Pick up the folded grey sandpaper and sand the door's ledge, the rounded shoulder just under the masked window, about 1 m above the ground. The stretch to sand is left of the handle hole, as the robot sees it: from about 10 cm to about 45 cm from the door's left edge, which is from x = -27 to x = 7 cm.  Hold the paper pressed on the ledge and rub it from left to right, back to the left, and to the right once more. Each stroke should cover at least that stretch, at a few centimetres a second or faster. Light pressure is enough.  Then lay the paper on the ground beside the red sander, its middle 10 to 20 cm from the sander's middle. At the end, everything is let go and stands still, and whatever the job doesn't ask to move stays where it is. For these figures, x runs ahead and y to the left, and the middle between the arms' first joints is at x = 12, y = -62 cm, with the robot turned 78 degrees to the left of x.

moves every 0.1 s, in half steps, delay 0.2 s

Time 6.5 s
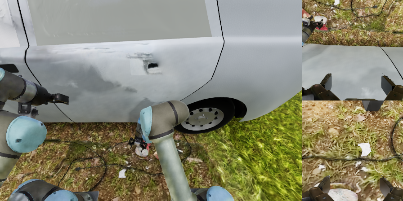C550 R469798360483593468403489520088 L395627354500589546400501498087

R404660416537488484500
R426628421532492491500
R449594436524494495500
R472556459514496497500
R489524482506498498500
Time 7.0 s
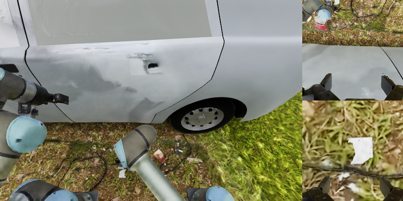C550 R446836343499600495400500508088 L395627354500589546400501498087

R500506496
hold
hold
hold
R495524480500498500500
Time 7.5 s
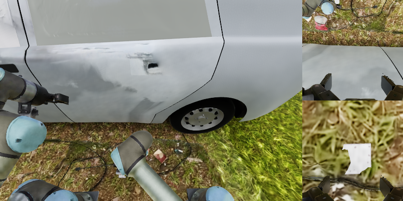C550 R443841339500600500400500507088 L395627354500589546400501498087

R489564442500494500500
R487578429500492500500
R494550452
R497514486
hold
hold
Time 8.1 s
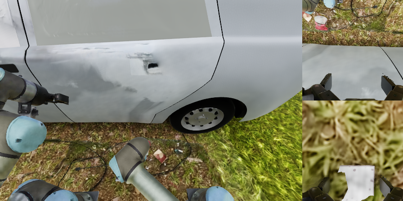C550 R442852329501600499400501503088 L395627354500589546400501498087

hold
R500500500500500500484 L500500500500500500460
R500500500500500500484 L500500500500500500460
R500500500500500500472 L500500500500500500460
R500500500500500500485 L500500500500500500461
R500500500500500500488 L500500500500500500477
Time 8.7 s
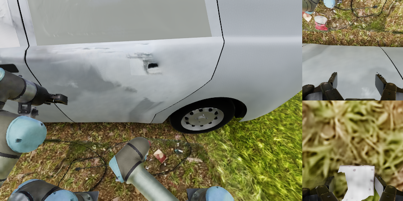C550 R442852329501600499400501503073 L395627354500589546400501498062

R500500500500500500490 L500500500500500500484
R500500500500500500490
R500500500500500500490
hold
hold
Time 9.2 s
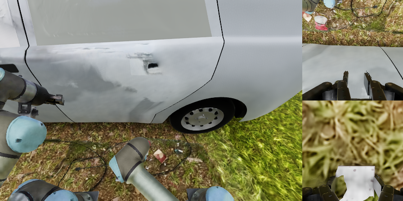C550 R442852329501600499400501503069 L395627354500589546400501498031

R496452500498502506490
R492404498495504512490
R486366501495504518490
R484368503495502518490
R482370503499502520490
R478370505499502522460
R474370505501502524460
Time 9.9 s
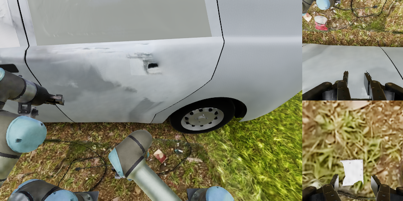C550 R440829328490599496401490505060 L395627354500589546400501498031

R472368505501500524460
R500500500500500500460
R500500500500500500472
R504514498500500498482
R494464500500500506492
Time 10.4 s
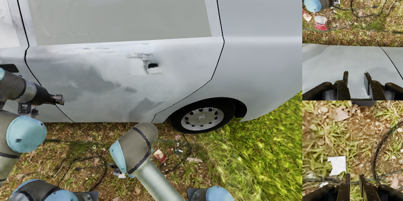C550 R436810329478598496403478506013 L395627354500589546400501498031

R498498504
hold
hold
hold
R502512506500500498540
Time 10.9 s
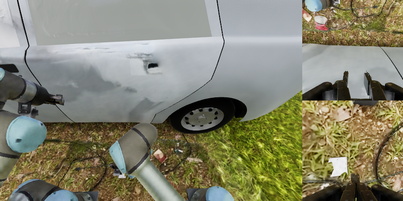C550 R436809328477597496403478506001 L395627354500589546400501498031

R504524508502500496540
R506532510502498494540
R506532508502498492540
R504532508500498492540
R504534508500498492540
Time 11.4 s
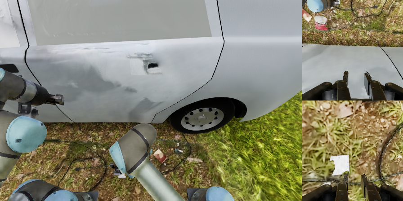C550 R437812330480598497402480505031 L395627354500589546400501498031

R506532508502498494538
R504522504502498496526
R504522504502500496514
R502526506500498494500
R506534508500498492500
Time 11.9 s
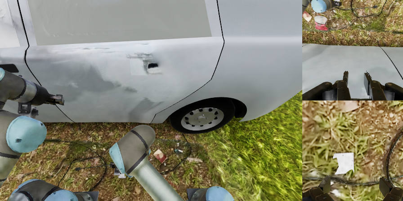C550 R438819332485599498401485504087 L395627354500589546400501498031

R506534506500498492500
R506532506502500494500
R504532506502498494500
R504528506502498494500
R504524504
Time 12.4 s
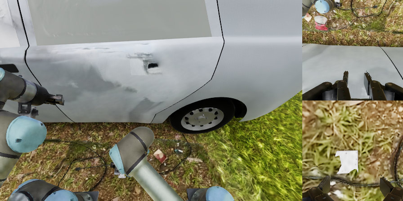C550 R439825334490599498401490503088 L395627354500589546400501498031

R504520504500500496500
R504520504500500496500
R504520504500498494500
R504520504
R502518502500498496500
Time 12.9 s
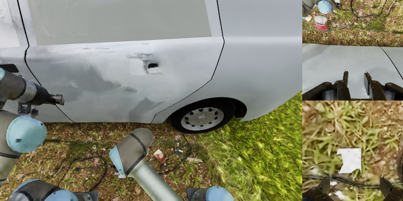C550 R439830336494600499400494503088 L395627354500589546400501498031

R502516502
R504514502502500496500
R502512500
R502512500
R502510500
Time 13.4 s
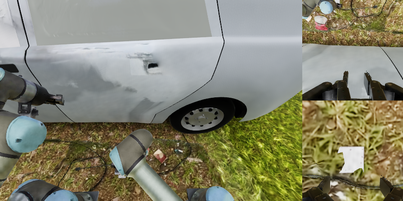C550 R440834337496600500400496502088 L395627354500589546400501498031

R502510500500500498500
R502508502
R502510502
R502508500500498498500
R502508500
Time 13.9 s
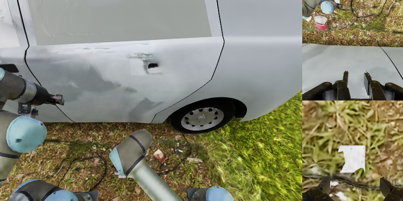C550 R440836337497600500400497502088 L395627354500589546400501498031

R502506500
R502508498
R502506500
R502508500500500498500
R502506500
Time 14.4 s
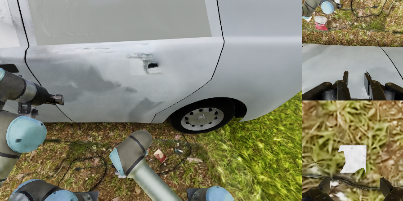C550 R440837338498600500400498501088 L395627354500589546400501498031

R502508500
R502506498
R502508500500500498500
R502506500
R502504498
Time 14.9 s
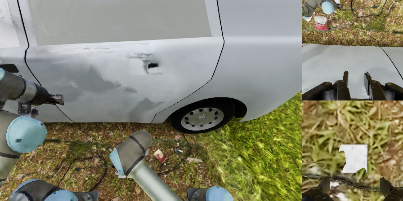C550 R441838338499600500400499501088 L395627354500589546400501498031

R500502496
hold
hold
hold
hold
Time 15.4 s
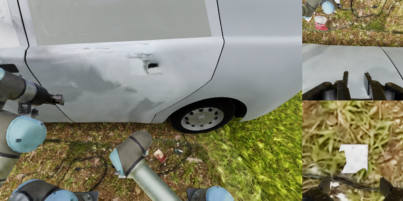C550 R441839338500600500400500501088 L395627354500589546400501498031

R499528482
R500578446
R501598432
R502562454
R501518488
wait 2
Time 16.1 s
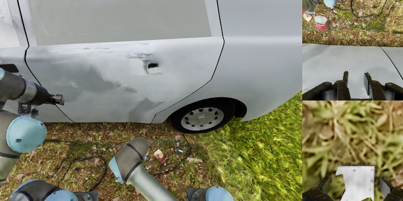C550 R441852329500600500400500501088 L395627354500589546400501498031

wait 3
R500502502
R500504502
R500504502
R500506500
R500504500
R502506498
R502504498
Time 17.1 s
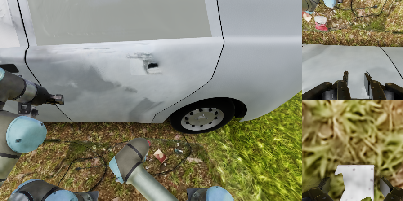C550 R441852329500600500400500501088 L395627354500589546400501498031

R502504498
hold
R502504498
R502504498
hold
hold
